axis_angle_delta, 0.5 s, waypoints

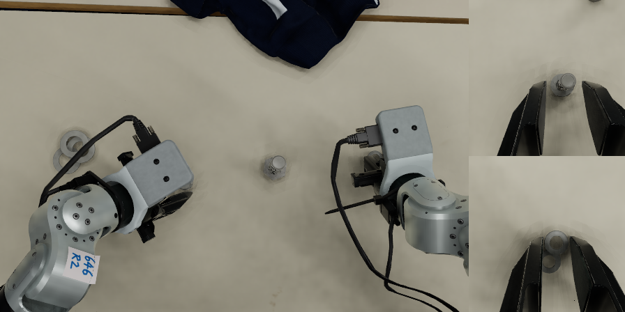R 320 -171 12, 48 8 -87, 14 -99 -1, 18. L 295 79 37, 27 -54 -80, -88 -47 2, 26. Camera 241 10 683, 13 0 -99, -3 -100 0

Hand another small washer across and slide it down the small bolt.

right gripper: 0.0
left position: -0.3 0.1 0.2; rotation: -0.11 0.65 -0.76 0.4; gripper: 2.6
